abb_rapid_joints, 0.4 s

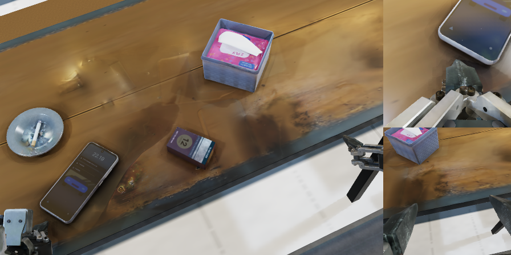R joints 28 4 -65 119 97 -30 17, 548 -275 166, 74 27 -61, 34 -94 0, 85. L joints 79 -11 -20 -130 -92 20 -44, 426 325 12, 68 1 -74, 1 -100 0, 0. Camera 131 -10 868, 52 5 -85, 3 -100 -5
T_ROB_R: MoveAbsJ [28.3,3.6,-65.2,119.4,96.6,-29.6,17.0], vmax, fine, tool0;
T_ROB_R: g_MoveTo 85.1;
T_ROB_L: MoveAbsJ [79.1,-10.7,-20.0,-130.3,-92.0,20.3,-43.8], vmax, fine, tool0;
T_ROB_L: g_MoveTo 0.0;

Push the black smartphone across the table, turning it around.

T_ROB_R: g_MoveTo 85.6;
T_ROB_L: MoveAbsJ [78.3,-12.1,-18.5,-129.6,-90.4,20.6,-43.5], vmax, fine, tool0;
